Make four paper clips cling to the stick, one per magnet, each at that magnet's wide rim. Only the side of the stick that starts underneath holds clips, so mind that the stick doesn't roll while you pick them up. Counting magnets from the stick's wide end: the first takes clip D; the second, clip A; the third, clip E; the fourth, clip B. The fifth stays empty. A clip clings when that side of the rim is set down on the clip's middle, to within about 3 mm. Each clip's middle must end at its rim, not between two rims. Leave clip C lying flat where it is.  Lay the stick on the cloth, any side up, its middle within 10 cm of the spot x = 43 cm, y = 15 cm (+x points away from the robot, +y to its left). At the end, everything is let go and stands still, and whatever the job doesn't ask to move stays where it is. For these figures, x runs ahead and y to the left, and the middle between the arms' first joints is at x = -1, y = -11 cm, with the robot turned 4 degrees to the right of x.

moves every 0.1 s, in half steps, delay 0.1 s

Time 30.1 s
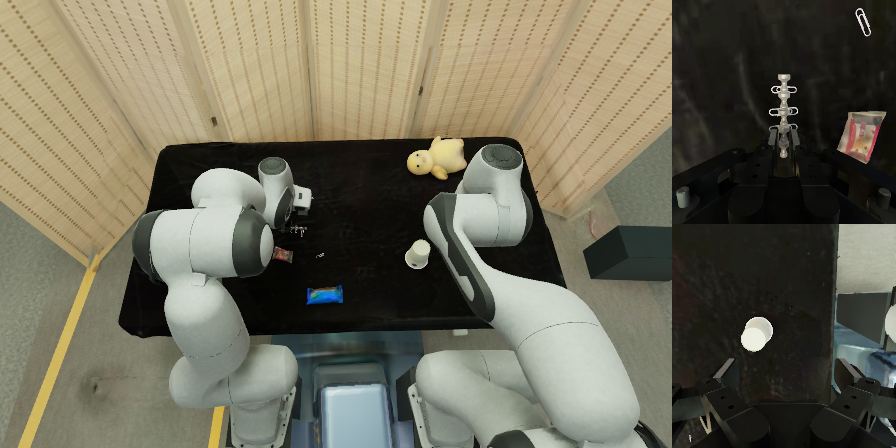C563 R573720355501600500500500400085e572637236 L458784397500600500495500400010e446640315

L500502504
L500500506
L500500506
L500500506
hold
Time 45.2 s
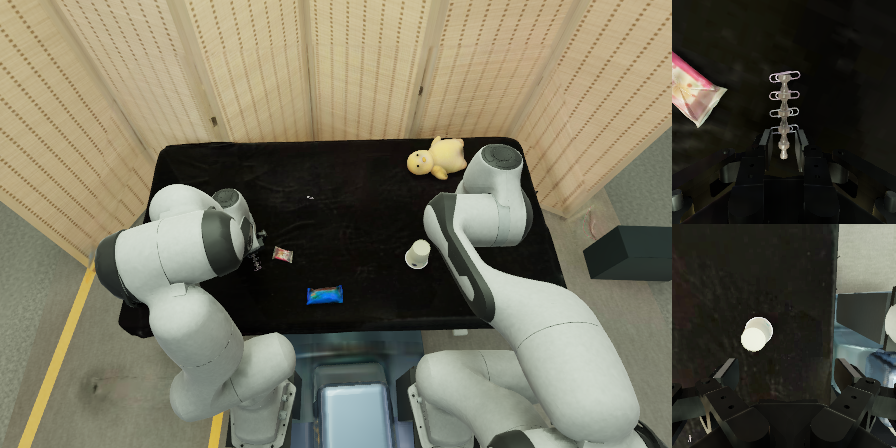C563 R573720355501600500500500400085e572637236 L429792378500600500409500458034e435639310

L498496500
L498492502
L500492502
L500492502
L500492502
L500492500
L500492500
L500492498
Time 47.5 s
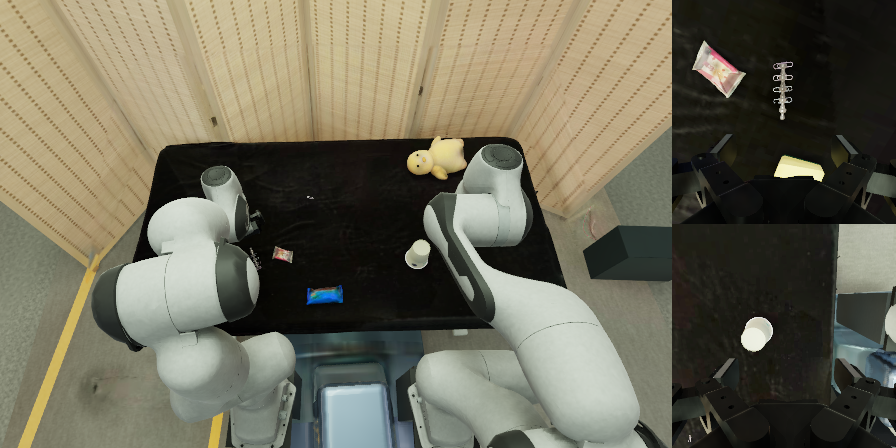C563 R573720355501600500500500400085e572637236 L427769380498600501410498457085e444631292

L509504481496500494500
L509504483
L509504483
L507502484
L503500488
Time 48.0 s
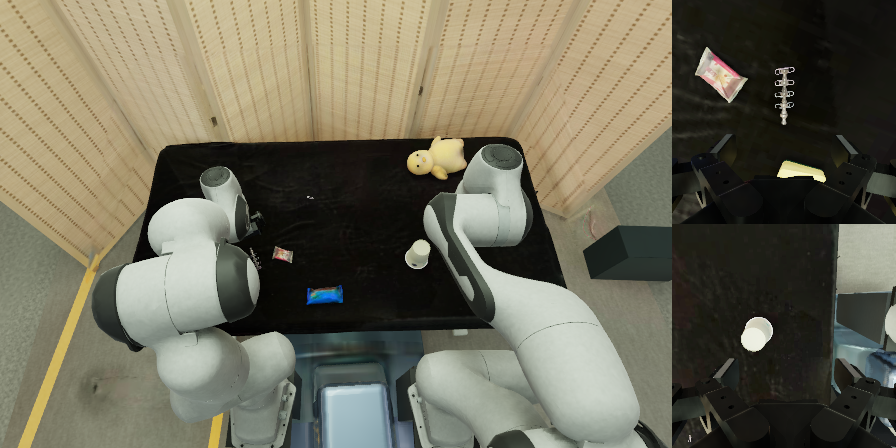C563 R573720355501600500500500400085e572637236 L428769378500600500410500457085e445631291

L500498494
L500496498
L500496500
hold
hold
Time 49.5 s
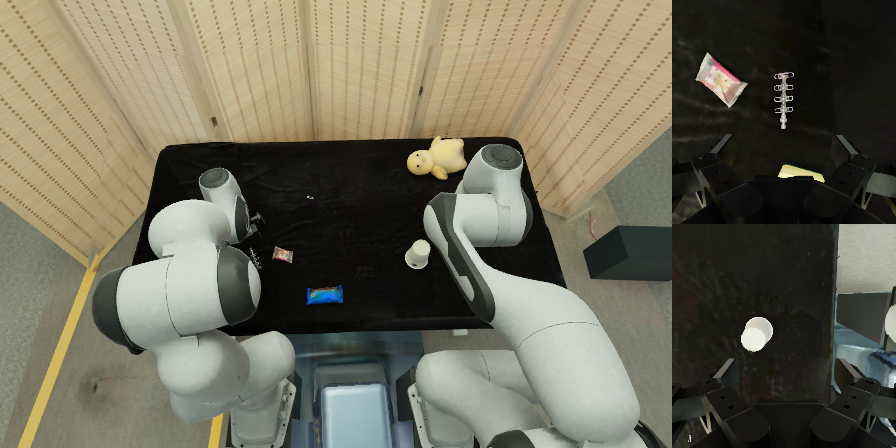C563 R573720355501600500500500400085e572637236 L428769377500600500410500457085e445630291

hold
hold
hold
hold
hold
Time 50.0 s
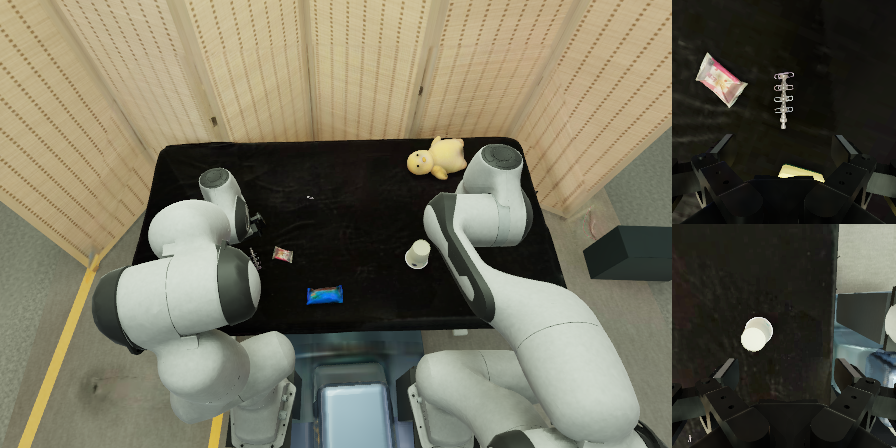C563 R573720355501600500500500400085e572637236 L428769377500600500410500457085e445630291

done
